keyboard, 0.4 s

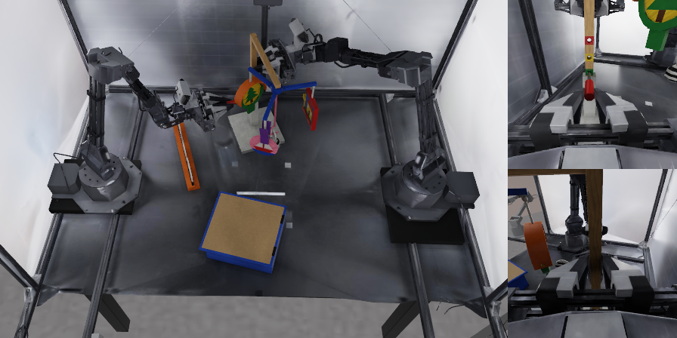R 5 936 1020, -95 1 -31, -31 0 95, 16. L -76 1070 995, 95 1 31, 31 -1 -95, 13. Camera 1206, 0 82 57, 100 0 0

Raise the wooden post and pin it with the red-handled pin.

R> r1 x16 L> d5 r2 w2 x13
